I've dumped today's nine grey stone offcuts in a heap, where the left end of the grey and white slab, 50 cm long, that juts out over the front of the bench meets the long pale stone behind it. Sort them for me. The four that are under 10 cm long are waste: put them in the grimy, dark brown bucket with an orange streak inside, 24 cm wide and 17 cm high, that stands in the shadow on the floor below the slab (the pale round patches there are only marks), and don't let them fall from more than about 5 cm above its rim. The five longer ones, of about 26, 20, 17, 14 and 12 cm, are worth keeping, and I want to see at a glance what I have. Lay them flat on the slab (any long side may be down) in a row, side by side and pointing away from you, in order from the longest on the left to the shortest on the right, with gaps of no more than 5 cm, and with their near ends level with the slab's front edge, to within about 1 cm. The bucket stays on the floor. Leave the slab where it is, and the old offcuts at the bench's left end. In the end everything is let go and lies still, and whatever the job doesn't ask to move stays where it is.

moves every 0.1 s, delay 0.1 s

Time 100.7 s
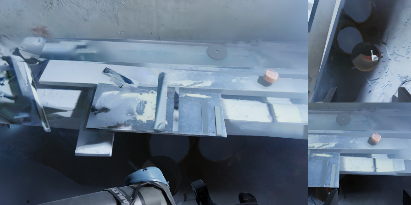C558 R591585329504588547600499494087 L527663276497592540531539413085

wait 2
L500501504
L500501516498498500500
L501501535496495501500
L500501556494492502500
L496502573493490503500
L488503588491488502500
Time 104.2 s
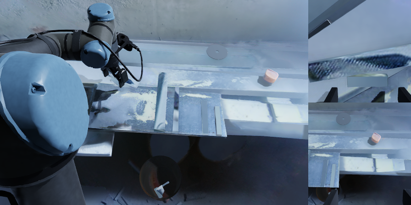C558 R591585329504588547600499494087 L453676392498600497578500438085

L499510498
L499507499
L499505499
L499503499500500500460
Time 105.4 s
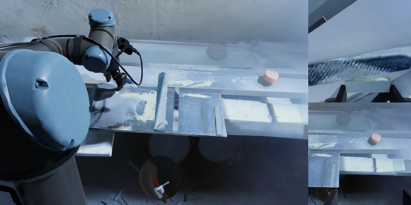C558 R591585329504588547600499494087 L453679392498600497578500437062

L500486501
L500483501
L500483501
L500484501
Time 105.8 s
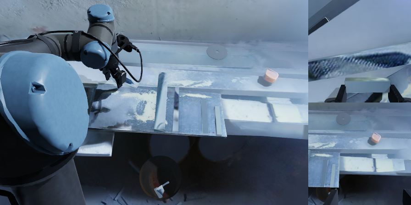C558 R591585329504588547600499494087 L453675391498600496578500437062

L500483501
L500489501
L500493501
L500498501
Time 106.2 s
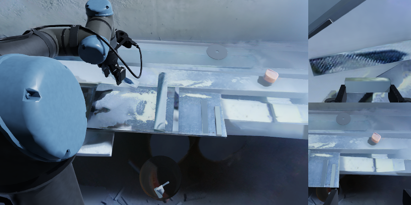C558 R591585329504588547600499494087 L453671392498600496578500437062

L500498501
L500498501
L500498500
hold
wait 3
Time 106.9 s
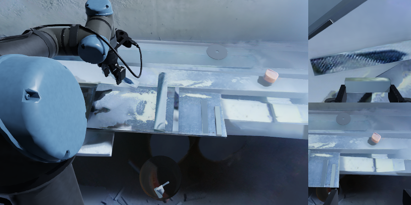C558 R591585329504588547600499494087 L453671392498600497578500437062

L506499498
L521498490501502502490
L543497477502505503490
L564496461503508505490
L579495447504510505490
L589494432506512506490
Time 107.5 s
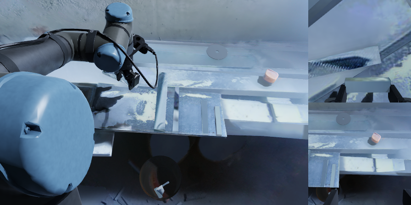C558 R591585329504588547600499494087 L470669382493600499574505432062

L591493418508514506490
L589493404509515506490
L581493394510515505490
L571494387510515503490
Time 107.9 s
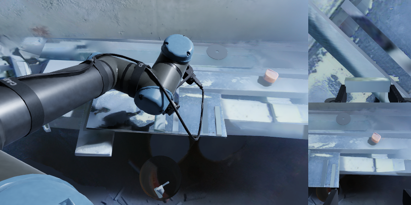C558 R591585329504588547600499494087 L503667352487598511560517422062

L557494385511515502490
L544494387511515500490
L530495393511514499490
L519496402510513498490
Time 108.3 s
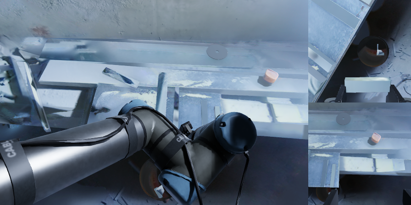C558 R591585329504588547600499494087 L523664311488596527544529415062

L509497415509511498490
L503498431507510497490
L499499450505507498490
L498500470503505498490
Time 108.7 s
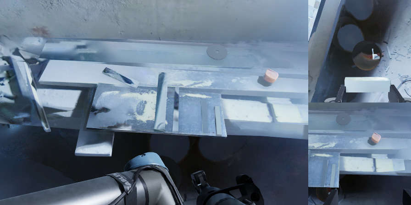C558 R591585329504588547600499494087 L527663281496592538533537413062

L499500487
L499501496
hold
hold
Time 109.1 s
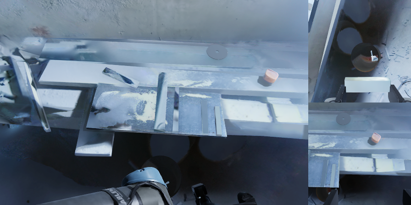C558 R591585329504588547600499494087 L527663276498592540531538413062

hold
L501502501
L505505506500499501490
L512512513500498501490
L519518521501497501490
L524526528502497501490
L527534534502496502490
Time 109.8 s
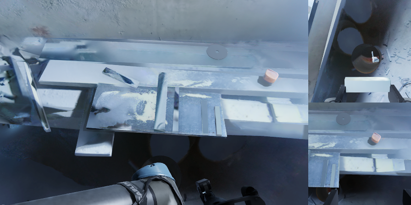C558 R591585329504588547600499494087 L531667281497591540532539414062

L529544540502496502490
L529553544502495503490
L527563547502495503490
L523573550502494503490
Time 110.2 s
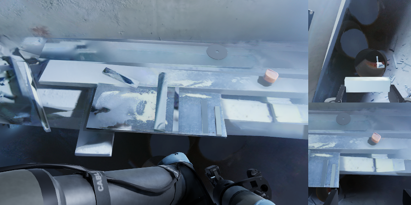C558 R591585329504588547600499494087 L542683295492590543536543417062

L518583551502494503490
L511592550503494503490
L503600547503493503490
L493606544503493504490
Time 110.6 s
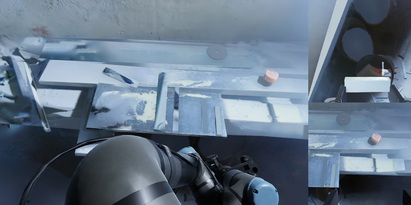C558 R591585329504588547600499494087 L548714313485588545541546421062

L484610539502493504490
L475612532502494504490
L466612525502494503490
L459609518502494503490
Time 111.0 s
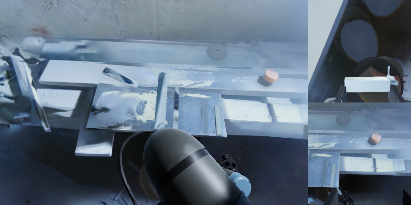C558 R591585329504588547600499494087 L542753327478586546545551426062

L452605510502494503490
L449599503502494504490
L446591496501495504490
L447580492501495503490
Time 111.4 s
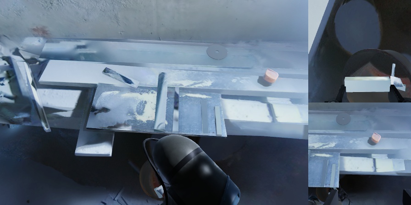C558 R591585329504588547600499494087 L525791330471584546548554431062

L450569488501496502490
L455558487501496502490
L462546487501497502490
L471534489
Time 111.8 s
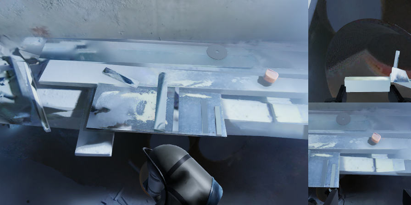C558 R591585329504588547600499494087 L508815327466582545550557434062

L482520493
L491509497
L497503499
L499502499
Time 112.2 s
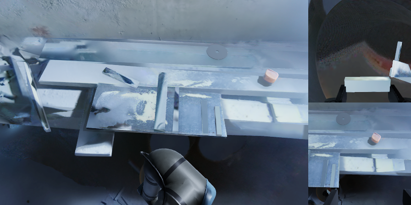C558 R591585329504588547600499494087 L502822324465582545550557435062

L499502499
L499501499
L499501499
hold
L499500499500500500524
L499498500500500500524
L500498500500500500524
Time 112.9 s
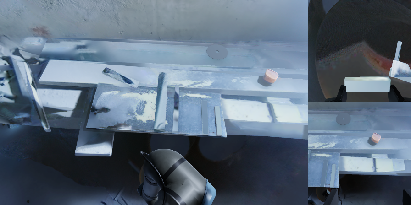C558 R591585329504588547600499494087 L502822324465582545550557435065

L500499500500500500518
L502499502500500500505
L502498502
L502498501
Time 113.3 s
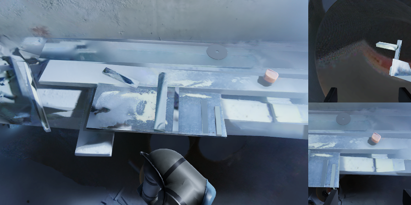C558 R591585329504588547600499494087 L501822324465582545550557435086

L501498501
hold
hold
hold
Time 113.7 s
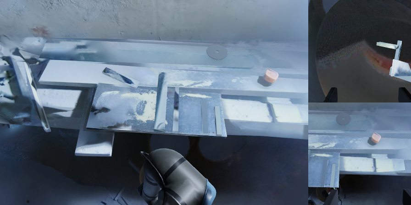C558 R591585329504588547600499494087 L501821324465582545550557435086

L502497501
L509490504
L519478508500501499500
L530465510499502499500
L538453511499503498500
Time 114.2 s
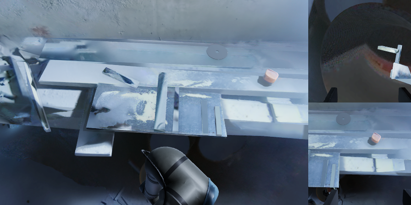C558 R591585329504588547600499494087 L506816326465582545550557435086

L546441511499504498500
L550430510499504497500
L552419506498505497500
L552410501498505497500
